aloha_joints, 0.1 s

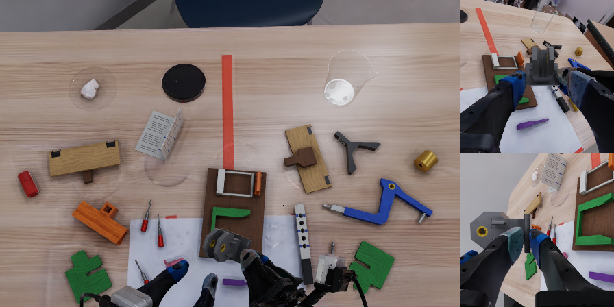R joints -32 16 -21 96 59 18 2, 213 -24 143, 81 54 -23, 8 -49 -87, 6. L joints 23 -47 53 111 -45 16 -31, 187 42 186, 82 -54 -19, -44 -81 40, 39. Camera 125 2 814, 33 -1 -94, -3 -100 0
[0.394, -0.815, 0.926, 1.932, -0.777, 0.274, -0.533, 0.41, -0.559, 0.275, -0.366, 1.680, 1.029, 0.315, 0.026, 0.06]

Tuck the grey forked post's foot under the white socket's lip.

[0.394, -0.801, 0.925, 1.929, -0.779, 0.281, -0.526, 0.41, -0.559, 0.276, -0.366, 1.681, 1.030, 0.315, 0.028, 0.00]
